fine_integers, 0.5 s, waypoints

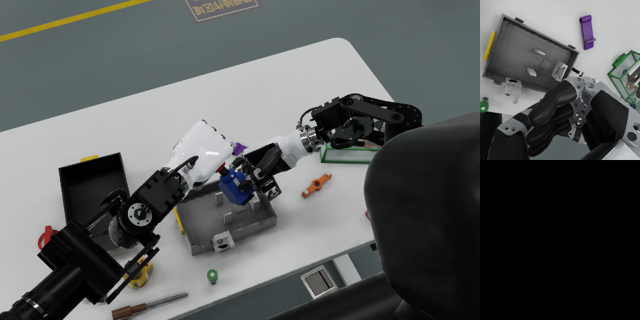R 413 -4 186, -18 96 21, 72 27 -63, 40, tips -68 109 188, -75 172 205, -73 119 151, -92 124 140, -112 129 130. L 444 18 222, 11 -36 -92, 39 -84 38, 26, tips 49 114 185, 52 177 195, 53 126 143, 74 131 135, 94 134 126. Camera -26 173 968, 51 -22 -83, -39 -92 0
41306,-390,18624,-11980,-6953,-5710,4019,-6816,10911,18779,-7506,17192,20458,-7271,11912,15119,-9218,12367,14009,-11179,12857,13004,44448,1825,22249,26897,5801,435,2615,4885,11379,18485,5237,17680,19542,5306,12623,14336,7400,13086,13490,9445,13436,12632

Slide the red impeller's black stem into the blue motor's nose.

41143,-343,18504,-11976,-6969,-5674,0,-6816,10858,18799,-7509,17174,20458,-7271,11912,15119,-9218,12367,14009,-11179,12857,13003,43408,1242,21277,26900,5801,382,0,4884,11373,18486,5238,17658,19540,5306,12623,14336,7400,13086,13490,9445,13436,12632
